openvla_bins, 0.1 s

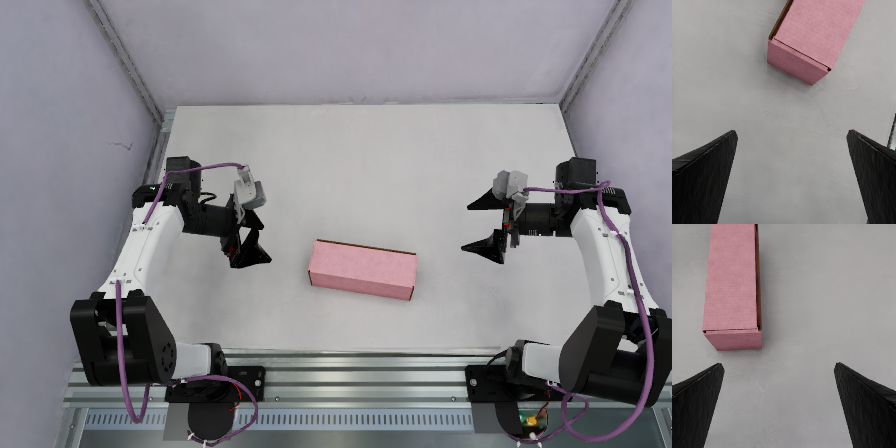R 255 4 843, -89 -4 45, 24 -88 40, 84. L -147 33 894, 83 14 54, 28 74 -61, 84. Camera 946, -4 -50 -87

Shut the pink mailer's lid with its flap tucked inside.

128 128 128 128 128 128 254 128 128 128 128 128 128 254
